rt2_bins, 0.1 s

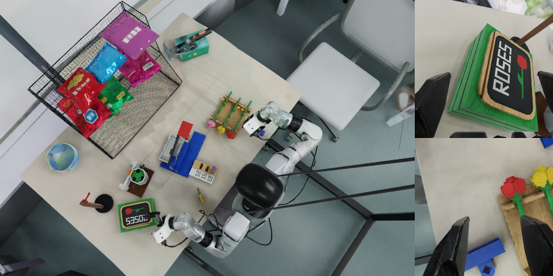R 181 -234 123, 20 45 -87, 97 -22 11, 45. L 275 338 110, 67 59 -45, 73 -41 55, 80. Camera 93 189 1331, 17 -23 -96, -80 -60 0

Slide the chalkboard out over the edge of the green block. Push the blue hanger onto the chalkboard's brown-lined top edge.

0 124 122 124 126 130 136 112 128 130 124 122 126 134 4
